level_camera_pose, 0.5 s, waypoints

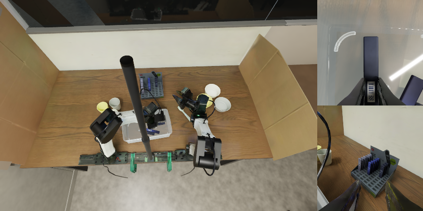R 107 773 504, -73 10 67, 67 -11 74, 33. L -18 987 389, 39 92 9, 22 0 -98, 17. Camera 1007, 0 88 48, 100 0 0
R527693376427510567567489574033 L496747347539592509522500402017

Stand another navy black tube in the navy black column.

R527693376427510568567489574033 L493727345542590507555480419013
